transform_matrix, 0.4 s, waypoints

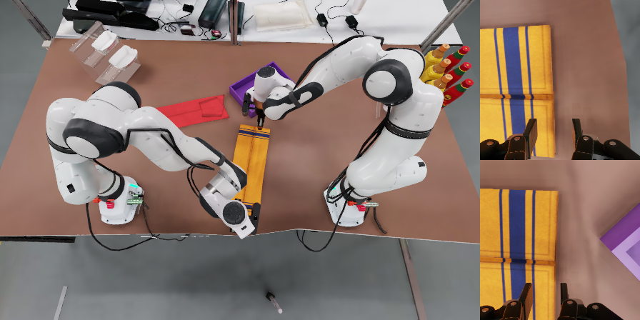R 357 -136 41, -10 0 -100, 99 -12 -10, 32. L -112 -11 44, 11 -1 -99, -98 15 -11, 36. Camera -245 -20 1088, 36 -1 -93, 1 -100 1
right matrix: 0.121 0.988 -0.100 0.357 0.993 -0.122 -0.002 -0.136 -0.014 -0.099 -0.995 0.041; gripper: 0.032
left matrix: -0.152 -0.983 0.106 -0.112 -0.988 0.151 -0.012 -0.011 -0.004 -0.106 -0.994 0.044; gripper: 0.036

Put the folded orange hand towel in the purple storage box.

right matrix: 0.144 0.987 -0.069 0.366 0.990 -0.144 0.009 -0.127 -0.001 -0.069 -0.998 0.038
left matrix: -0.132 -0.983 0.126 -0.106 -0.991 0.130 -0.024 -0.014 0.008 -0.128 -0.992 0.040
